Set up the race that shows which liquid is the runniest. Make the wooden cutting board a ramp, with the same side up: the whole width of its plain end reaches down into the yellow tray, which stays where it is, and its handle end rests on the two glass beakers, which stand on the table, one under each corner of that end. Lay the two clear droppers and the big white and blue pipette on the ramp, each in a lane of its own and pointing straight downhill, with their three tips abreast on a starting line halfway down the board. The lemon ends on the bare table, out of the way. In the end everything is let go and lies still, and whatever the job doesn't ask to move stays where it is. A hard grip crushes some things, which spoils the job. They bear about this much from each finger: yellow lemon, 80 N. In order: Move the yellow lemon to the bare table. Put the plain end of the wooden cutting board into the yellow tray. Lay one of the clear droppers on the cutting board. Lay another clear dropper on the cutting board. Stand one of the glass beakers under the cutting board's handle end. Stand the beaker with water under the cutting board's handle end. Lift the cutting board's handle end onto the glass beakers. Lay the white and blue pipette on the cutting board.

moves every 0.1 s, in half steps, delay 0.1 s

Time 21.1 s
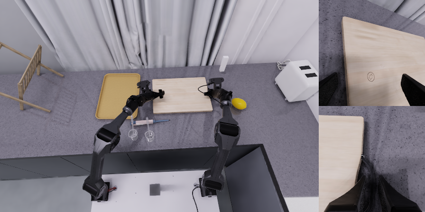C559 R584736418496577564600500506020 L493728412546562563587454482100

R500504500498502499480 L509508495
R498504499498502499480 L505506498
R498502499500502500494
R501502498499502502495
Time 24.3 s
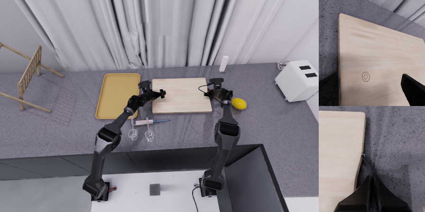C559 R584737416494580560600502507006 L495729412547562563586452484100

R452500495497492507495 L538482485503506493500
R422506487489486513495 L560472476505508489500
R408510483488484516495 L569462471508510488500
R393514478484480519495 L580454467509510486500
R393512478483478525495 L578436471514510485500
R390512474482478529495 L576416476518508480500
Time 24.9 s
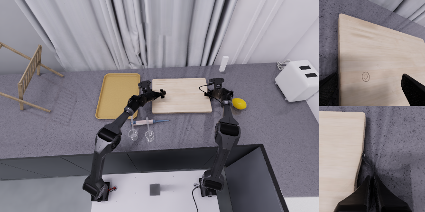C559 R584737416492580559600505507006 L495729412547562563586452483100

R390508476484476530494 L575402478521508479500
R388506480484474530494 L575390478524506478500
R384502482485474526494 L571386476524508478500
R378500482487472523494 L569388471520508481500
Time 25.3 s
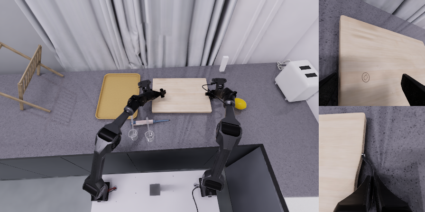C559 R584736415486580558599514505006 L495727413547560565586452483100

R370498480488472521494 L565388467519510483500
R365498477486472520494 L561388465519510484500
R365498477487472518494 L564390464519512484500
R364496479488472516494 L562396463519510484500
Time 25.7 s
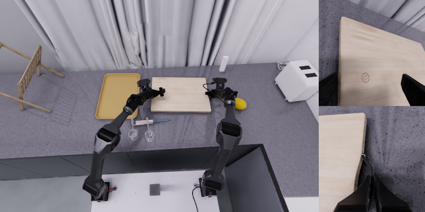C559 R582735415483580558598518504006 L493724414546560566586452483100

R364492479490472515494 L563398461518510486500
R364490479490472515494 L565400462516512485500
R365490477490470515494 L566404460516512485500
R365494476489472515494 L566408459514512485500
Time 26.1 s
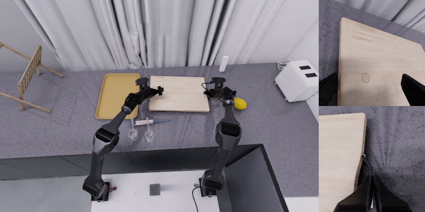C559 R579734415482579558598519504006 L491722414545559567587454482100

R372496476489472513494 L573412459514512485500
R374498475489472513494 L575416458515512483500
R379500475489472513494 L580420458515512483500
R381500476489472513494 L582422459515512483500
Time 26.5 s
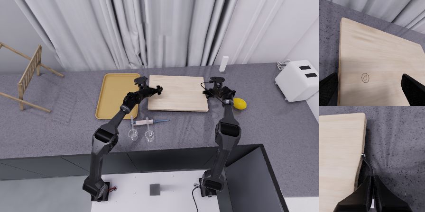C559 R578733415481579558598520504006 L489720414545559567587454482100

R382502477489472513494 L582422459515512483500
R382502477489472513494 L582422459515512483500
R382500477489472513494 L582422459515512483500
R382500477489472513494 L581422461515512483500
R360498473491474509494 L558424461513510486500
R338494472492478507494 L535428464513508491500
R345494472492478507494 L541428464513508491500
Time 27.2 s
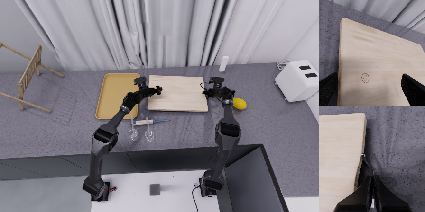C559 R576733415481579558598520504006 L488720414544560567588455483100

R342488478495480506494 L533430467513508491500
R342486478498482504494 L531432464512508493500
R357488478498482504494 L547436463512510493500
R356484482501484503494 L541438466512510493500
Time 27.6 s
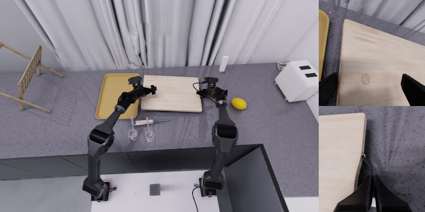C559 R566732413483580558598520502006 L478719414539562568590459486100

R353480487504486500494 L536440466512510494500
R342474491509486500494 L525444466511510496500
R338470496513488502494 L518446467511508496500
R337470497514488502494 L517448468511508496500
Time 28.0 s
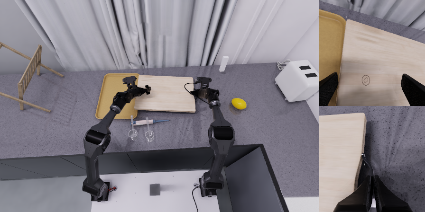C559 R556730412485580558598517501006 L468720415534564569592463488100

R341468499515488505494 L518450471509508495500
R341464504519488507494 L519450474509506495500
R339458507523488507494 L521452475507506495500
R364458510523488507494 L545450475507508490500
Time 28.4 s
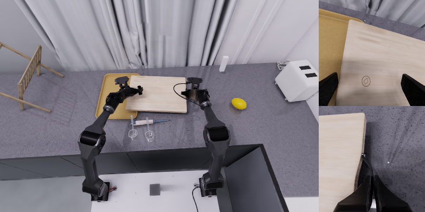C559 R543729411487580559599516500006 L456721415528566570595468493100

R361450513524486509494 L545452475507508490500
R353444516529484509494 L538456476505506489500
R365444518529484509494 L552456474503508488500
R383450517526484510494 L568458475503510488500
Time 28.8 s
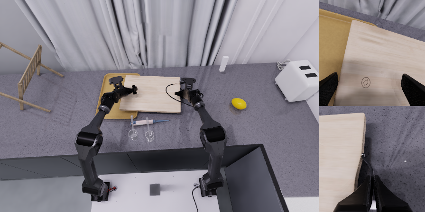C559 R534728410488579560599515500006 L447720415523566571595470497100

R372448518527484513494 L560464476502508487500
R349440519531482515494 L544468477502504487500
R354442517531482515494 L551470478502506487500
R371444516531482515494 L565468476502508487500
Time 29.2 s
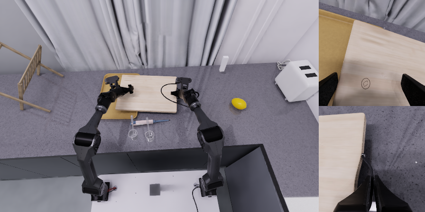C559 R528728411488578561599515500006 L440720416520566572596471501100

R361440513530482516494 L557470478501508489500
R371438516531482515494 L566472478500508487500
R347434513532482517494 L545474480499504488500
R361436513532480517494 L560474477499508488500
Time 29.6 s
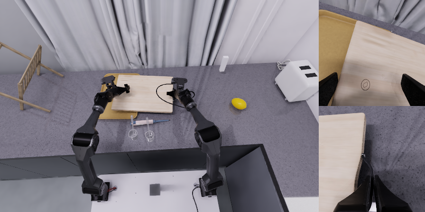C559 R522728411488578562599515500006 L435720416517566573596471504100

R349436510531480519494 L547480480499506488500
R364436510532480517494 L561480478500508487500
R351432511532480517494 L548484483499504488500
R363432512533480518494 L561480483500506487500
